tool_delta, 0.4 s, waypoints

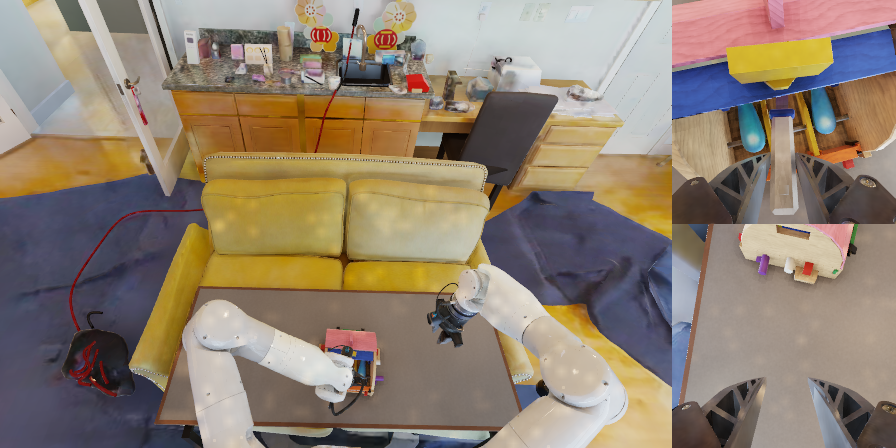R 351 1033 473, -17 98 -3, -16 1 99, 33. L 61 1144 386, 13 94 33, 96 -3 -28, 19. Camera 1451, 2 74 67, 100 -3 0

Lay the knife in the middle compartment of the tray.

R500500500500500500499 L500504510507510494481
